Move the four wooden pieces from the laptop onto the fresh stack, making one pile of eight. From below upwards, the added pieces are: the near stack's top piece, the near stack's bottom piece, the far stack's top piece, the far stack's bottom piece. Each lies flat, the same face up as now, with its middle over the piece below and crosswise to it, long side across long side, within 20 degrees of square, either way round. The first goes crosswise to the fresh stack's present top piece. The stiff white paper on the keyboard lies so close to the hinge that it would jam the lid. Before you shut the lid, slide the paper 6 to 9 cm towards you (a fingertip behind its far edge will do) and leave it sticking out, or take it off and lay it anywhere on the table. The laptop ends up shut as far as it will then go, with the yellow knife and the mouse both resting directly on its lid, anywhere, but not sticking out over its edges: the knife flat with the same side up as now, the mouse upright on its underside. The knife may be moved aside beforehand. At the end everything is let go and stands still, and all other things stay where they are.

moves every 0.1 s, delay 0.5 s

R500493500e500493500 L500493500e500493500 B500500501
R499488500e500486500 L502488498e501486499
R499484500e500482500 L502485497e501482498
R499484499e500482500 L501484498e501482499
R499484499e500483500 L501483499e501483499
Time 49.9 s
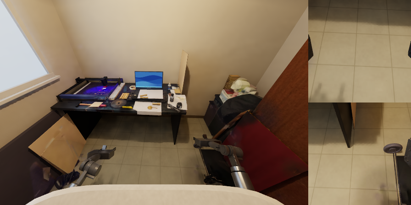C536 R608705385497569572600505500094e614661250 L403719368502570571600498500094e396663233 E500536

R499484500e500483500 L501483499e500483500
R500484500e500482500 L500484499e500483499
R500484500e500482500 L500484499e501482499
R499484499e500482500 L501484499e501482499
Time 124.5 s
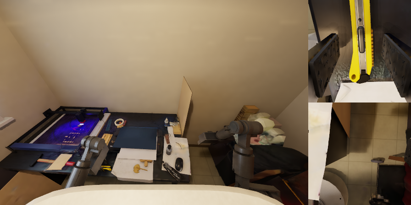C535 R592664355500594535600500500094e605650282 L409703329501600500510500599040e408658261 E500536

hold
hold
hold
L500499500500500500469
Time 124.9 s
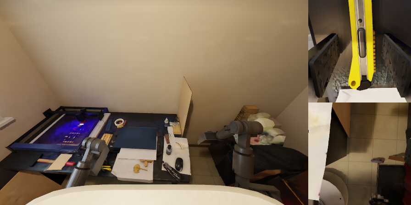C535 R592664355500594535600500500094e605650282 L409705329501600500510500599040e408659259 E500536

L500499500500500500469
L500500500500500500488
L500500500500500500494
L500499500500500500495
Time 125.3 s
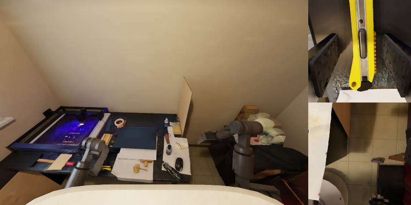C535 R592664355500594535600500500094e605650282 L409706329501600500510500599040e407659259 E500536

L500499500500500500495
L500489500
L500479500
L502464503
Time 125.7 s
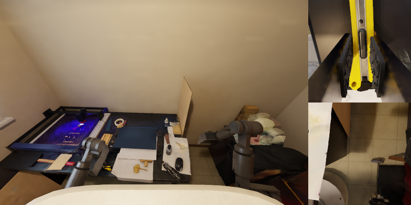C535 R592664355500594535600500500094e605650282 L409706329501600500510500599015e407659259 E500536

L503453505
L516462523
L529475540
L535487547
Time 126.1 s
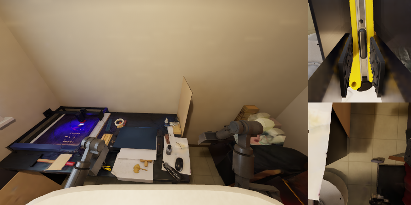C535 R592664355500594535600500500094e605650282 L409703328501600500510500599015e407658261 E500536

L536495549e511479538
L536498549e506478537
L536498549
L535497548
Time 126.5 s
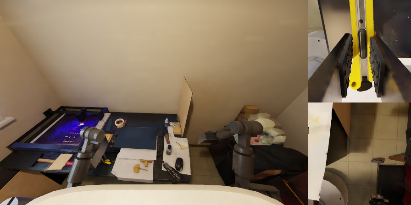C535 R592664355500594535600500500094e605650282 L413687335500600499510501599015e410654274 E500536

L534497546
L530499540e502471533
L527501536e497472531
L517509525
